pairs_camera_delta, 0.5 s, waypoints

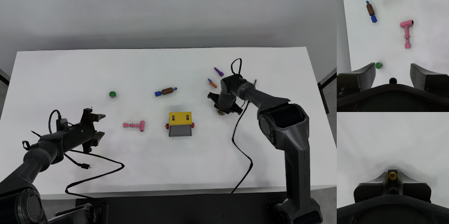R 225 -5 1011, 4 41 91, -83 -49 26, 16. L -235 45 834, 33 -22 92, -10 96 26, 58. Camera 954, -2 -38 -93

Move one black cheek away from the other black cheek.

R: position x=-1 y=-15 z=-36 rotation rx=+1.5 ry=+3.6 rz=+9.8 grip=-16 | L: position x=+0 y=+0 z=+0 rotation rx=+0.0 ry=+0.0 rz=-0.1 grip=+1
